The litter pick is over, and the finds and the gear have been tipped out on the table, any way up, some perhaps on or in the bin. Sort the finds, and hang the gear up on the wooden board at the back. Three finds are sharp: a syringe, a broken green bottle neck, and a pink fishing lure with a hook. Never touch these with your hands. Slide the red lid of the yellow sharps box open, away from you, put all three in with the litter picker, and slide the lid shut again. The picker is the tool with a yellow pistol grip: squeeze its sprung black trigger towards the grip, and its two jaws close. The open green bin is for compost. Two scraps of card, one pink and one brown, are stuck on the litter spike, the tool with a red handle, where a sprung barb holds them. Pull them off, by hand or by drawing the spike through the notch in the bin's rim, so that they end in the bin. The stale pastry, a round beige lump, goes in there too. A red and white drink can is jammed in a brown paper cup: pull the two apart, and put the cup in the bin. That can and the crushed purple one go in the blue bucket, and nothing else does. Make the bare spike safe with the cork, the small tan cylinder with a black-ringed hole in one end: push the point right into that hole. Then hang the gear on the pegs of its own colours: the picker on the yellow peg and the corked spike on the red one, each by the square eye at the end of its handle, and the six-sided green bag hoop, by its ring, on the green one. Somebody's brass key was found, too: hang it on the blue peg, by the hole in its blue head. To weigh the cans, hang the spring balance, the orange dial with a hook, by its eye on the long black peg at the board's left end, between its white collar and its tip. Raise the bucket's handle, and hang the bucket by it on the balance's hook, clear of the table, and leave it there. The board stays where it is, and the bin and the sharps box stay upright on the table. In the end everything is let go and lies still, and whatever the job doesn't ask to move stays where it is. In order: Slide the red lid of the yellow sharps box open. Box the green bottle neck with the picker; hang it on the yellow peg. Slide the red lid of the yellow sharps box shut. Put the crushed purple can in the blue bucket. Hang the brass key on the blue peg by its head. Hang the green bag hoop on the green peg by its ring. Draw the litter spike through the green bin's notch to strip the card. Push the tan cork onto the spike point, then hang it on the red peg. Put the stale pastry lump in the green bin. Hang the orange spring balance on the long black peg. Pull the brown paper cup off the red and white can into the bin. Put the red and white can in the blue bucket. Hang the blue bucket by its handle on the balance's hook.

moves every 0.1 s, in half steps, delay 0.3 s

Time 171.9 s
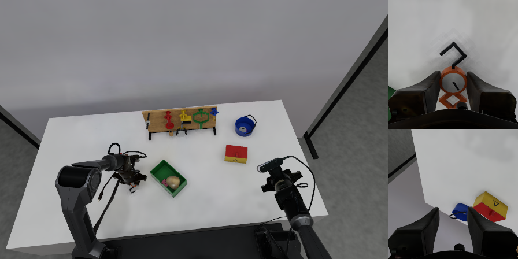C556 R578707337521576561413543477039 L423753346501600499400501509033

L505484509
L505486509
L505486509
L505486509
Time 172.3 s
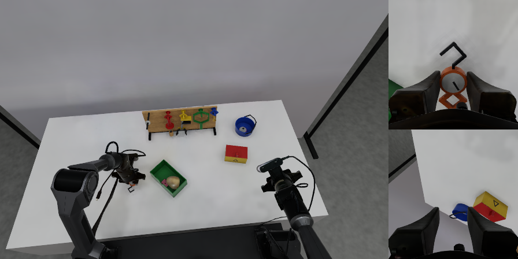C556 R578707337521576561413543477039 L423751346501600499400501509033

L505488509
L503492506
L504496502
hold
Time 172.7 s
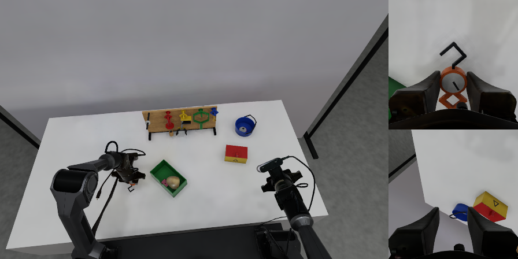C556 R578707337521576561413543477039 L423750346501600499400501508033

hold
hold
L511490513515498493490
L519480528529496487490
